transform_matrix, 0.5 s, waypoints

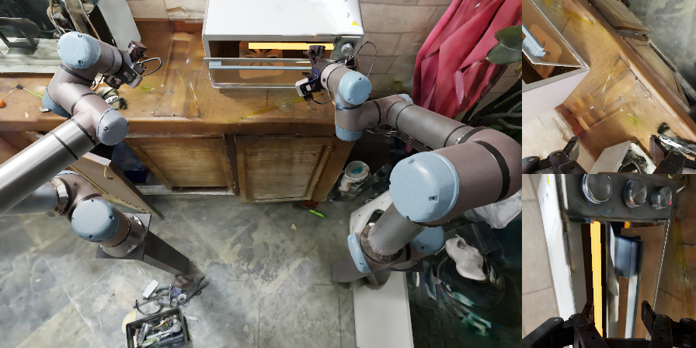R 546 -135 281, 76 36 -54, -58 -2 -82, 64. L 457 404 332, 56 -1 -83, -64 62 -45, 88. Camera -221 -18 1122, 39 2 -92, 4 -100 0
right matrix: 0.299 -0.576 0.761 0.546 -0.934 -0.016 0.356 -0.135 -0.193 -0.817 -0.543 0.281; gripper: 0.064
left matrix: -0.518 -0.643 0.564 0.457 -0.783 0.622 -0.009 0.404 -0.345 -0.446 -0.826 0.332; gripper: 0.088

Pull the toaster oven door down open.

right matrix: 0.304 -0.566 0.766 0.534 -0.933 -0.015 0.359 -0.135 -0.192 -0.824 -0.533 0.270; gripper: 0.063
left matrix: -0.409 -0.713 0.570 0.471 -0.868 0.496 -0.003 0.380 -0.281 -0.496 -0.822 0.312
